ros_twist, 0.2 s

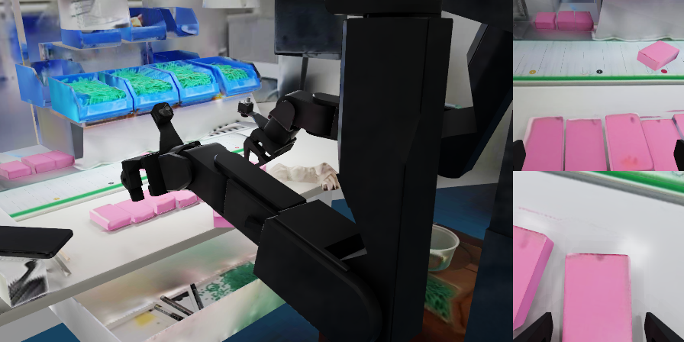R 487 -79 9, 53 13 -84, 25 -97 0, 62. L 439 214 80, 94 -4 -35, -3 -100 2, 99. Camera -278 641 405, 68 -64 -37, -68 -73 1

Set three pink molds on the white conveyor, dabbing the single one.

right_twist: {linear: {x: 0.006, y: 0.004, z: -0.028}, angular: {x: 0.00, y: 0.00, z: 0.00}}
right_gripper: {position: 0.063}
left_twist: {linear: {x: 0.000, y: 0.000, z: 0.000}, angular: {x: 0.00, y: 0.00, z: 0.00}}
left_gripper: {position: 0.099}
